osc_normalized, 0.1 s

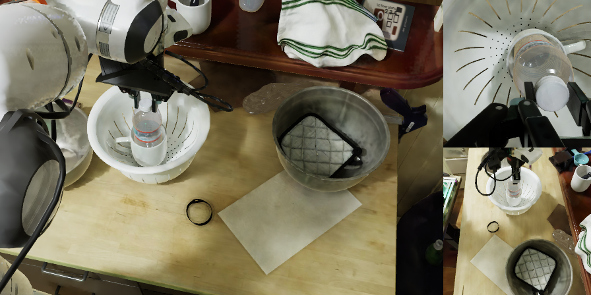R 490 71 208, -8 6 -99, -17 98 7, 34. Camera -53 -310 1025, 51 20 -84, 37 -93 0

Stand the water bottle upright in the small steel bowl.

[0.001, 0.003, 0.001, 0.000, 0.000, 0.000, 0.99]
